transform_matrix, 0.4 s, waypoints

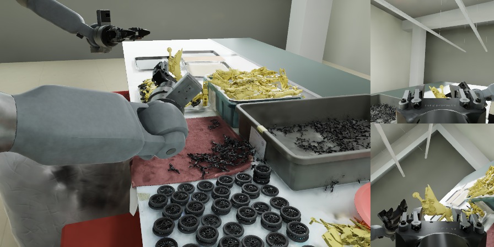R 588 84 228, 27 96 11, 71 -12 -70, 57. L 517 263 305, 49 -86 15, -87 -49 6, 50. Camera 453 -701 421, 19 90 -39, 98 -20 0
right matrix: 0.654 0.707 0.269 0.588 -0.267 -0.117 0.957 0.084 0.708 -0.698 0.112 0.228; gripper: 0.057
left matrix: -0.025 -0.870 0.492 0.517 0.163 -0.489 -0.857 0.263 0.986 0.058 0.154 0.305; gripper: 0.050

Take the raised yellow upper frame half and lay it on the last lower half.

right matrix: 0.586 0.769 0.257 0.586 -0.077 -0.263 0.962 0.094 0.807 -0.583 -0.095 0.190; gripper: 0.049
left matrix: -0.033 -0.836 0.548 0.505 0.154 -0.546 -0.824 0.293 0.988 0.057 0.146 0.309
